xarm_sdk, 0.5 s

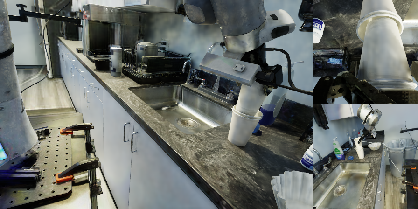R 652 -174 193, 67 11 -74, -15 99 1, 83. Camera 175 -487 319, 42 81 -40, 90 -42 11
arm.set_servo_cartesian([652.1, -174.2, 193.3, 179.4, 42.5, -171.8])
arm.set_gripper_position(802)

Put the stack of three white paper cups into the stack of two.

arm.set_servo_cartesian([649.6, -174.8, 144.7, 180.0, 43.9, -169.9])
arm.set_gripper_position(798)
